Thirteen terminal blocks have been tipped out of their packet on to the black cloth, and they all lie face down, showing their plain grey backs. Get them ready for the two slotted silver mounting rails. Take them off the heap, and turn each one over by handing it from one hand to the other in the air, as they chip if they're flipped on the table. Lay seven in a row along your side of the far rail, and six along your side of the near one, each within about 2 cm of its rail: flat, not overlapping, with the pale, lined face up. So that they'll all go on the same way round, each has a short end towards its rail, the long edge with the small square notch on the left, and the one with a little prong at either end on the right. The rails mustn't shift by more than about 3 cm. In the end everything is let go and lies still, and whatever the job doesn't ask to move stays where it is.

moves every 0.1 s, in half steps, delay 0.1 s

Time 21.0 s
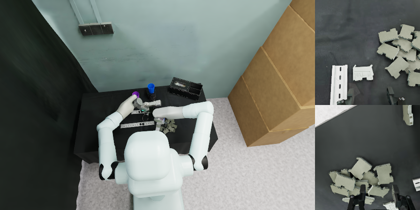C558 R504821391506599512406501533046e567713366 L492822422559580504506500400059e413743356

R507500493499514507500 L436464481501498496500e429494472
R507502493499514507500 L436466481500498494500
R504502493499510504500 L457478486
R504502493497510503500 L457476489500500497500
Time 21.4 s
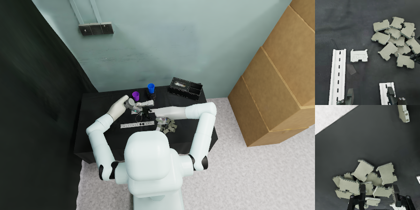C558 R506821390503599511409498542046e570714365 L480816418561579505508500400059e399741351

R504500493499512504500 L448472483
R508500494499514504500 L431470484501498496500
R504502493499510504500 L457478489
R504502493499510504500 L455480487
